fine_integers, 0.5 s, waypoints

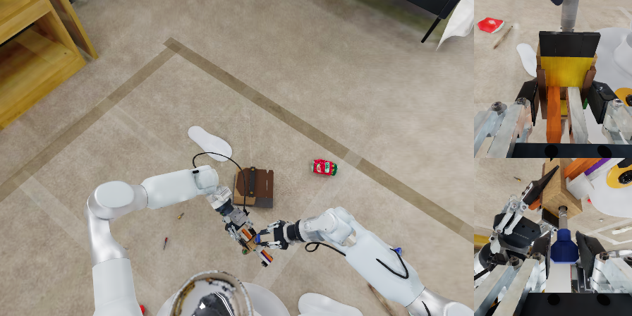R 290 -123 434, 0 71 -71, -100 -2 -1, 27. L 290 -110 352, -68 -58 -45, -69 72 11, 44. Camera 80 -30 1531, 43 -2 -90, -1 -100 2
29031,-12341,43350,-17773,17402,7224,2675,28957,-10953,35217,8336,-18853,3638,4391

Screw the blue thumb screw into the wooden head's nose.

29031,-12341,42950,-17769,17397,7267,0,29021,-10936,35171,8343,-18872,3604,0
